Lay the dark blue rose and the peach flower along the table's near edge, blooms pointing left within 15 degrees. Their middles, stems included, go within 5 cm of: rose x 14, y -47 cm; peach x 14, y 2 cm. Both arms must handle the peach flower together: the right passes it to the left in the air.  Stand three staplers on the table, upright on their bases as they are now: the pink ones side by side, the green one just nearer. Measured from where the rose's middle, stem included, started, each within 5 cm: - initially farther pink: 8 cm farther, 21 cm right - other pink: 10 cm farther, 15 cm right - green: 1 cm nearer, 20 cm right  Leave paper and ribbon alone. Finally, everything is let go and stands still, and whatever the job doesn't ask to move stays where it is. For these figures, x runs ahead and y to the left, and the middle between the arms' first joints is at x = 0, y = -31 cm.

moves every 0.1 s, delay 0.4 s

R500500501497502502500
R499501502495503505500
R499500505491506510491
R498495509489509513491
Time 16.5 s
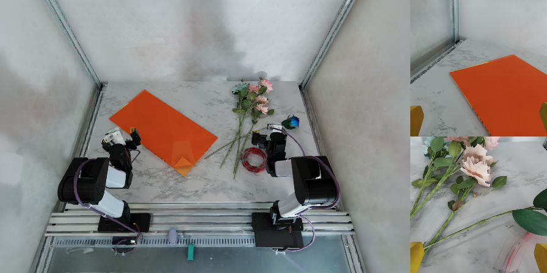C559 R574719388507545589600497493093 L407710383469516594594487533093

R498491511487512516489
R497493507486514516493
R498498503484516516490
R498502500482517515493
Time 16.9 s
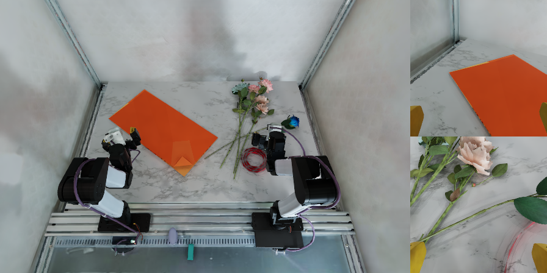C559 R574722388508552585600500491087 L407710383469516594594487533093

R500503500481518514490
R500506500480519513493
R500511497479519512490
R499512495478520511494
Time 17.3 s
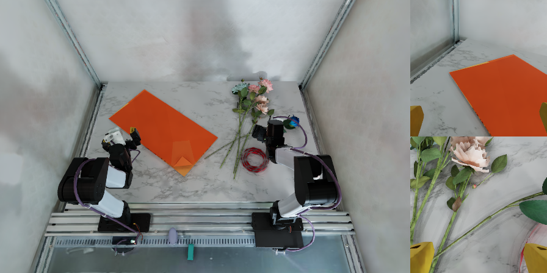C559 R573719392508564577597514479074 L407710383469516594594487533093

R500511494479521510491
R500509495479521509493
R500508494479522508490
R500508493479522507493
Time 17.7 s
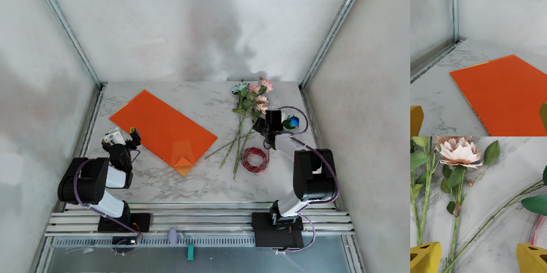C559 R572718395509576565589522461061 L407710383469516594594487533093

R500508492479523506490
R501508491479523505493
R501508490478523503491
R501507488478523502494
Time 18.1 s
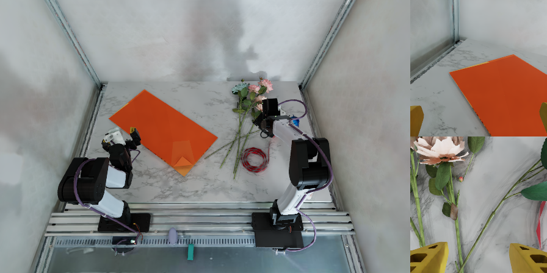C559 R571718399511586549578524442049 L407710383469516594594487533093

R501507487478523501490
R501506485478523500493
R501506483480520498494
R502506481482516497500
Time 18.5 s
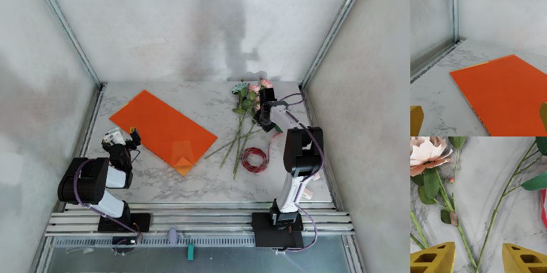C559 R570719402512594533562519424037 L407710383469516594594487533093

R502505478485511497500
R503503480488507496500
R503502482491504496500
R503502486492502496500
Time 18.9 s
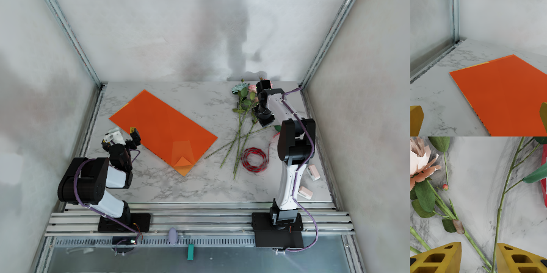C559 R570719406513597518545511412027 L407710383469516594594487533093

R502502488493501496500
R502502489493501496500
R502502490494501496500
R502502491495500497500
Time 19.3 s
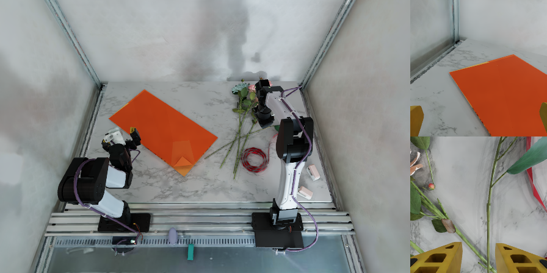C559 R570720404513598512540506408027 L407710383469516594594487533093

R502501493497500498500
R502500497
hold
hold
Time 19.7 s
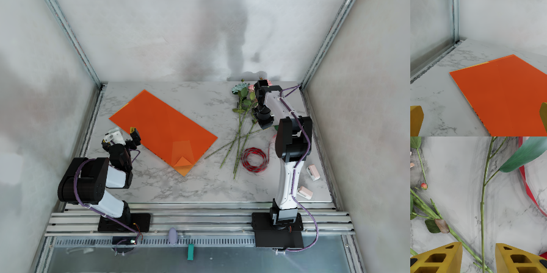C559 R570720402516598508539501408027 L407710383469516594594487533093

hold
hold
R499509502
R500517503
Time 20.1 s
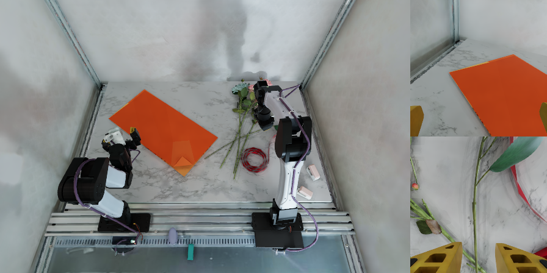C559 R570720401518598505539498408027 L407710383469516594594487533093

R500517503
R500522503
R499522504502499501500
R499522505
R499520506503499501500
R499518507503498501500
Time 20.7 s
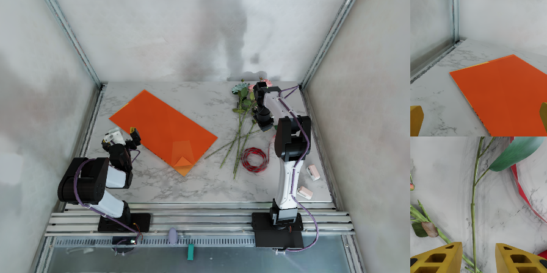C559 R570723400518598504539497408027 L407710383469516594594487533093

R499514507502498501500
R499514506
R499514505
R499514506503498501500
